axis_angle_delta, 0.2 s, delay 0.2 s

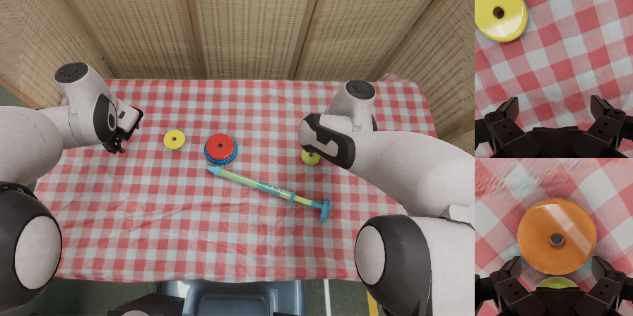R 656 -243 12, 0 0 -100, -56 -83 0, 85. L 561 395 74, -1 0 -100, -97 24 1, 85. Camera 243 1 861, 36 4 -93, 14 -99 1

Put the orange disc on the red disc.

right position: 1.3 -0.8 -0.1; rotation: 0.04 -0.95 0.31 0.2; gripper: 8.5
left position: 0.0 0.0 0.0; gripper: 8.5
